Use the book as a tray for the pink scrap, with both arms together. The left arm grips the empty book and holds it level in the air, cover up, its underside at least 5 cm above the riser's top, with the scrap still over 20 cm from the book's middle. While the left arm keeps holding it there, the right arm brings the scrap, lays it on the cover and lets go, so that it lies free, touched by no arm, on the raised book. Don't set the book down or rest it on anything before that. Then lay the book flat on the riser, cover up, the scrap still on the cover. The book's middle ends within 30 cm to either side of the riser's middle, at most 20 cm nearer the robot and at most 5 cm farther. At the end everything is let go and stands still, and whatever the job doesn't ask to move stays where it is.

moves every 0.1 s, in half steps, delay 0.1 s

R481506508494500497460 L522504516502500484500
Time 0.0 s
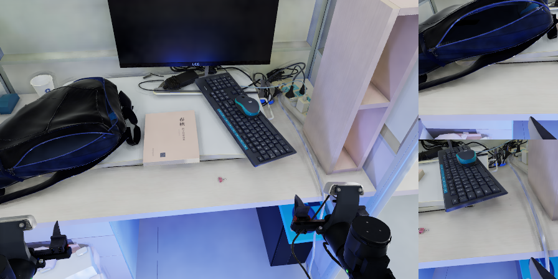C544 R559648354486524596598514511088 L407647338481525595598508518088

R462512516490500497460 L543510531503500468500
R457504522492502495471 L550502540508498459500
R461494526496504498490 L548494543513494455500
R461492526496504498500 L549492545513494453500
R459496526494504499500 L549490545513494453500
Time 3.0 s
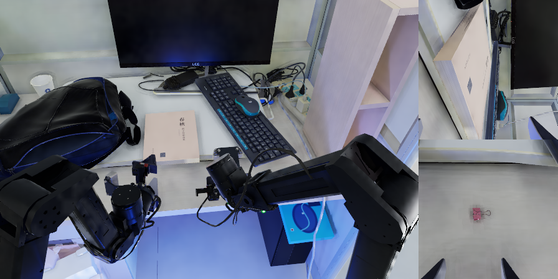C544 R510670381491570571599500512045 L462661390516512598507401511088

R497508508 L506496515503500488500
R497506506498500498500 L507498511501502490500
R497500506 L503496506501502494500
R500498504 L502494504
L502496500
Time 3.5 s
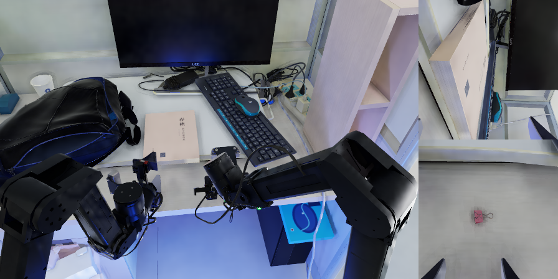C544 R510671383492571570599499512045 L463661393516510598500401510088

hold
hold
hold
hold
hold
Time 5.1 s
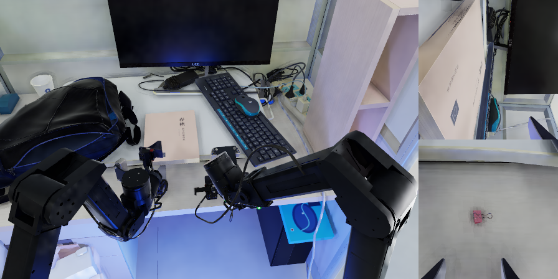C544 R510671383492571570599499512045 L466661404517509598499400510088

L502508516
L502508516
L502508516
L503508510
L502508504
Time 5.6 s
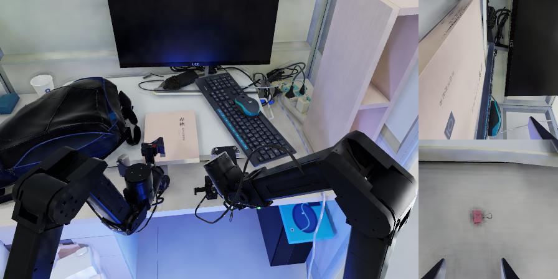C544 R510671383493571570599499512045 L466661407517510598499400510088

L500508502
L500506502
L500506502
L500506502
L500504500
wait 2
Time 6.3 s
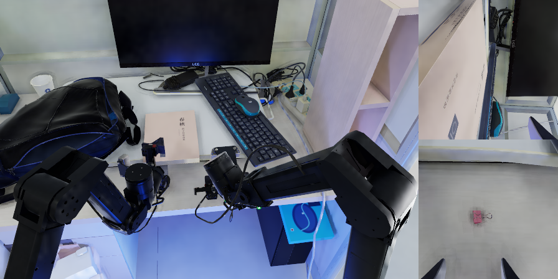C544 R510671383493571570599499512045 L466662408517510598500401510088

L500502500500500500460
L500500500500500500460
L500500500500500500460
L500492502504500498460
L500484502506500499460
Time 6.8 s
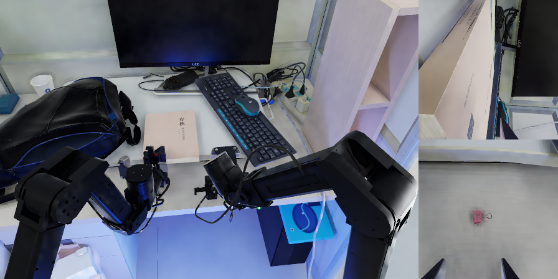C544 R510671383493571570599499512045 L466665407517513598501401513027

L502482502506500497473
L500486502504500498482
L500488502504500498482
L502490502502500498482
R498514518 L502472504508500499490
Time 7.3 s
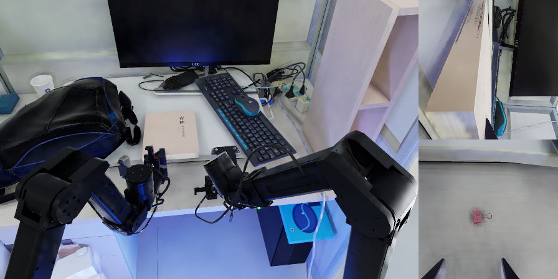C544 R510671383493571570599499512045 L466663407517511598500401511019

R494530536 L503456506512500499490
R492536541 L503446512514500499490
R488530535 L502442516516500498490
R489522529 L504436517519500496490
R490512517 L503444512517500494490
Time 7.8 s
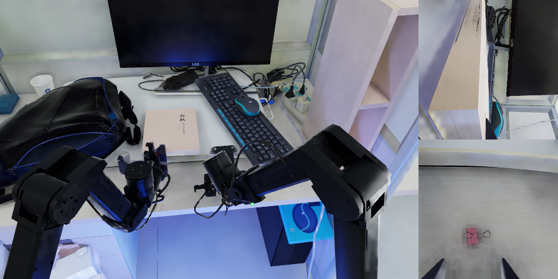C544 R509678391494571570599497511045 L467659409517509598502400508019

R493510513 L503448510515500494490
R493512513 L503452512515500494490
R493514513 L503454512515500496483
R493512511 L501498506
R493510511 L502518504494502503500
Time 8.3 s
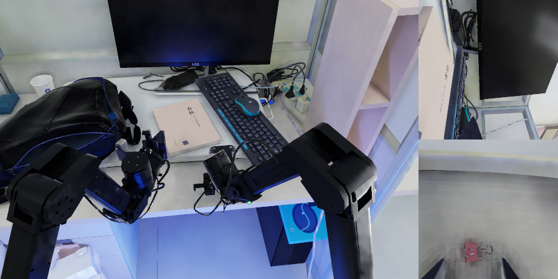C544 R509681394494571570599497511045 L467647412516495599497400495000

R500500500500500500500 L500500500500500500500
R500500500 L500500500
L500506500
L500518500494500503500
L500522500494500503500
